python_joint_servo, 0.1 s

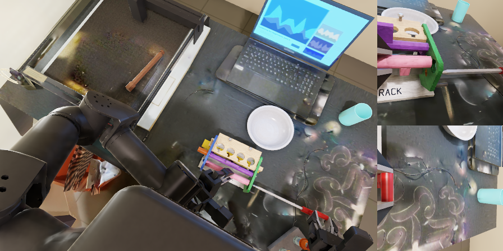R joints -46 -90 115 -118 -75 -21 -29, 299 -389 109, 71 4 -71, 6 -100 0, 39. L joints -45 23 -107 -121 29 66 44, 277 -71 94, 65 -46 -61, -70 -5 -71, 19. Camera 166 16 899, 24 13 -96, 49 -87 0
right.servo_j([-0.795, -1.571, 1.999, -2.068, -1.314, -0.375, -0.498])
right.gripper.move(0.039)
left.servo_j([-0.777, 0.405, -1.861, -2.108, 0.501, 1.150, 0.762])
left.gripper.move(0.019)

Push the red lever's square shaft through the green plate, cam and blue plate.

right.gripper.move(0.000)
left.servo_j([-0.774, 0.402, -1.868, -2.093, 0.494, 1.133, 0.760])
left.gripper.move(0.000)
